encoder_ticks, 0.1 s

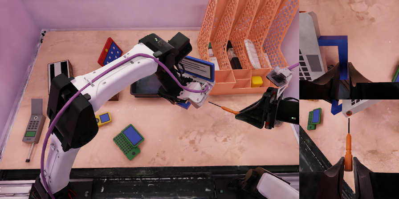R joints -30 65 52 -73 -62 -59, 205 -267 185, 48 74 -47, 64 -66 -39, 13. L joints -47 127 119 -69 31 78, 286 -80 126, -24 -47 -85, -80 59 -11, 14. Camera -24 18 701, 48 -1 -88, -1 -100 0
1703,2783,2642,1220,1339,1374,13,1509,3495,3405,1260,2396,2931,14

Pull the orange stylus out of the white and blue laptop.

1703,2787,2644,1221,1338,1373,0,1509,3495,3405,1261,2396,2931,0
